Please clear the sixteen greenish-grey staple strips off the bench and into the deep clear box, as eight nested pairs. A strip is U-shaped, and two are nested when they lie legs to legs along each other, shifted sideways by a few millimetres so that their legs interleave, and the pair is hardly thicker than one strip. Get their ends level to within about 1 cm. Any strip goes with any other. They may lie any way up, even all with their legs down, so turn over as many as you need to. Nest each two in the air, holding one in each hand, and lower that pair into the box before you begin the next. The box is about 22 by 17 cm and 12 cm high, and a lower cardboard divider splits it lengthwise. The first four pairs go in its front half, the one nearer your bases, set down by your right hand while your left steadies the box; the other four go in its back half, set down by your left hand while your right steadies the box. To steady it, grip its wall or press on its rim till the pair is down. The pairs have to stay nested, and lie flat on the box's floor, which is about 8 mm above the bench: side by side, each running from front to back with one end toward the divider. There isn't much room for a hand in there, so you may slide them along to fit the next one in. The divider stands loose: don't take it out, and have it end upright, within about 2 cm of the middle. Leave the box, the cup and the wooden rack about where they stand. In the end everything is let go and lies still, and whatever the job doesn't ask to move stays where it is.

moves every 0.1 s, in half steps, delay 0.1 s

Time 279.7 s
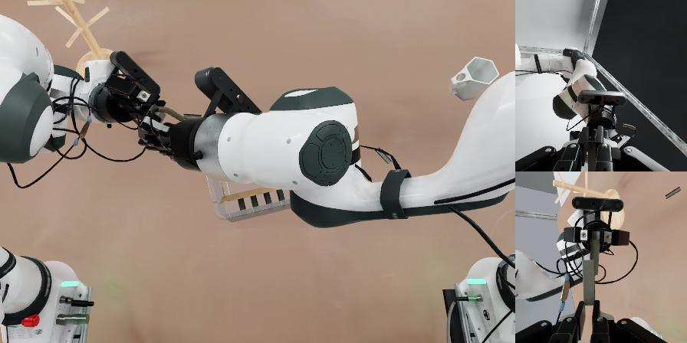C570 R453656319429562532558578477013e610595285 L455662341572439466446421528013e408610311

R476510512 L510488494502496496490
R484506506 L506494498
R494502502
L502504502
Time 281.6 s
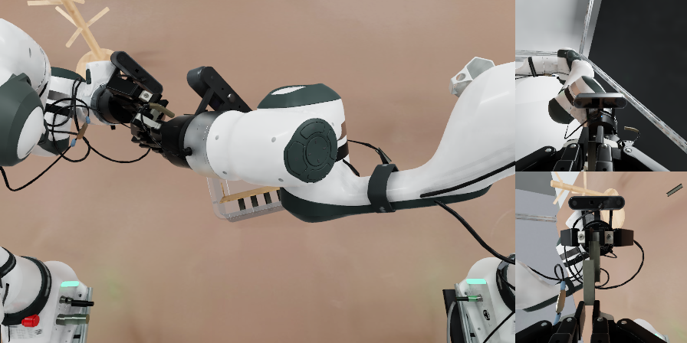C570 R450657320429562533557578475013e608597287 L457660340571438467443422526013e407608309

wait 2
L500498494498498500490
L502496490496496500490
L502494486494496500490
L504490482494496498490
L504486478
L506482476
L508478476
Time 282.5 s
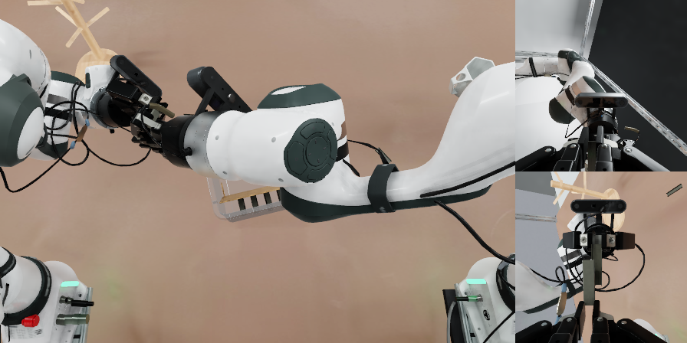C570 R450657320429563533557578475013e608597287 L457661339571437469443422527013e407608309

L506476480
L504476484
L502478488
L502480490
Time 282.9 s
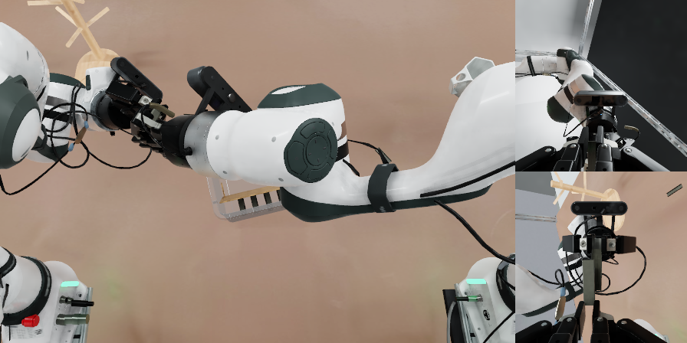C570 R450657321429562533557578475013e608597287 L457660338571437469443423528013e406607308

L502484490
L502484490
L502486490
L504486490
L504486492
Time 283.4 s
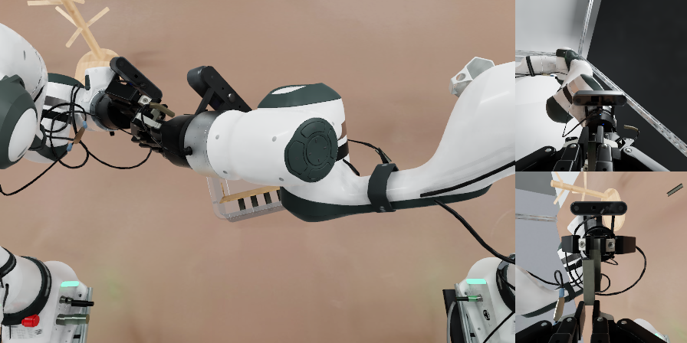C570 R450657321429562533557578475013e608597287 L457659337571437469443423527013e405606307

L502488494
L502492498
hold
hold
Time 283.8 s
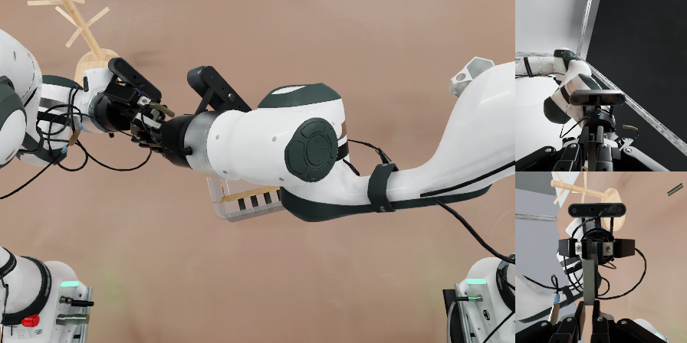C570 R450657320429562532557578475013e608597287 L457657336571436470442423526013e404604306

hold
hold
R500502500498500500518
R500502500498500500518
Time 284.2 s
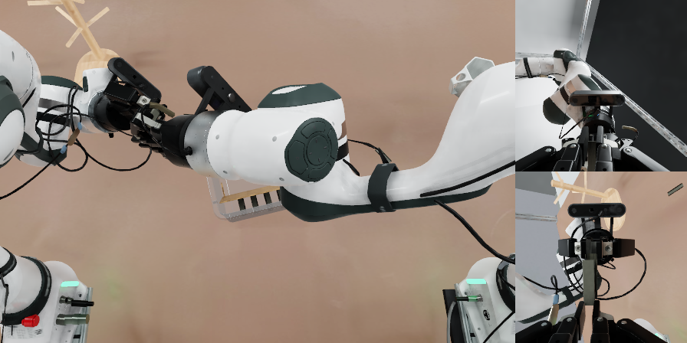C570 R450657320429562532557578475013e608597287 L457657336571436470442423526013e403604305

R500502500498500500518
R500502498498500500510
R498502496
R498502496
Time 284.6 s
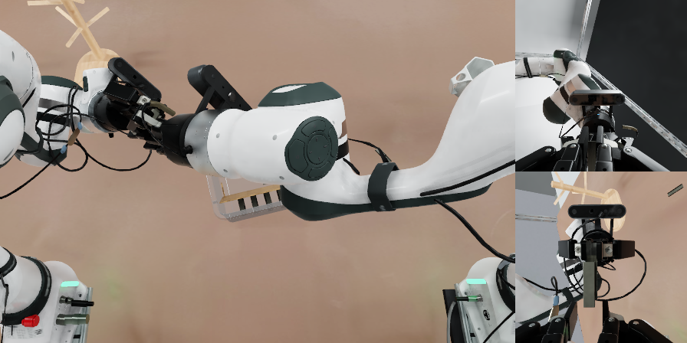C570 R450657321429562533557578474031e608597287 L457657336571436470442423527013e403604305

R498502496
hold
hold
hold
hold
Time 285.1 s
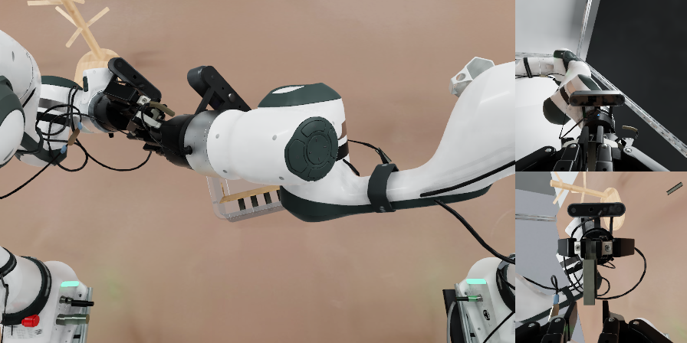C570 R450657320429562532556578474032e608597287 L457657336571436470442423527013e403604305

R502502506
R504504510
R506504512500496500500
R506506514
R506506510
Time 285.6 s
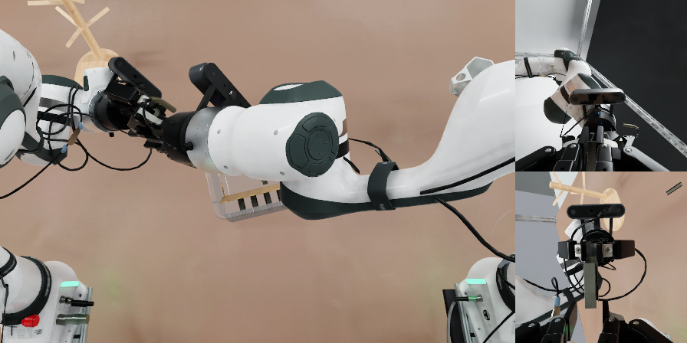C570 R450657322429562532556578472032e608597288 L457658337571436470442423527013e403604305

R504506504
R502504498
R502502496
L498498498
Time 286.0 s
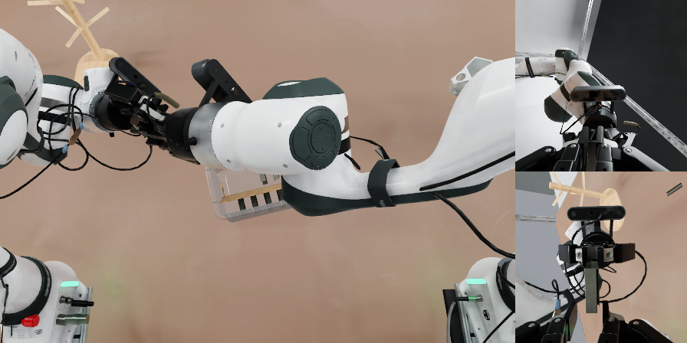C570 R451657323428562531556578473032e608597288 L458658337571437470443423527013e404604306

L498498498
R502502500502496498468
R502502500500498500468
R502500500500498500470
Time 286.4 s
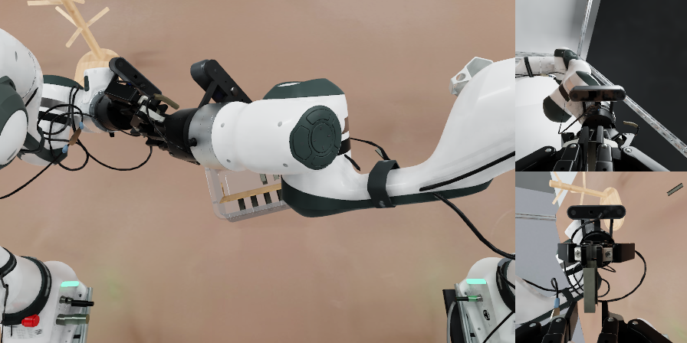C570 R451658323428563531557578474023e608597288 L457658337571436470442423527013e404605306

R500500500500500500484
R500498500500500500484
R500498500500500500484
hold
hold
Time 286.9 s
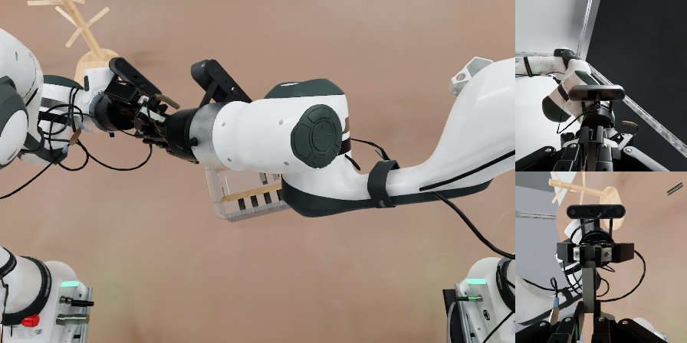C570 R451658323428563530557578474015e608597288 L457658336571436470442423527013e404605306

hold
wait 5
L500500500502498502519
L500500500502498502519
L500500500502498502519
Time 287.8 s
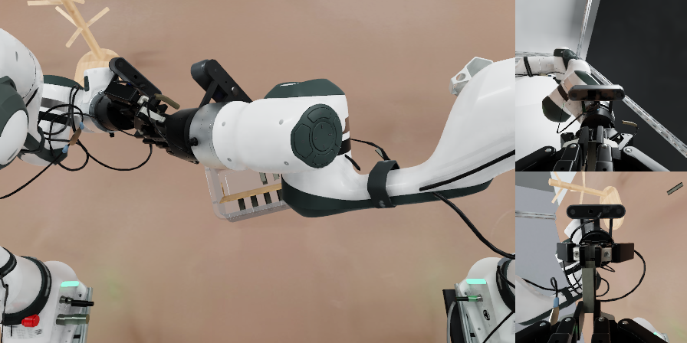C570 R451658323428563530557578474015e608597288 L457658336571436470442423527018e404605306

L500500500500500502511
hold
hold
hold
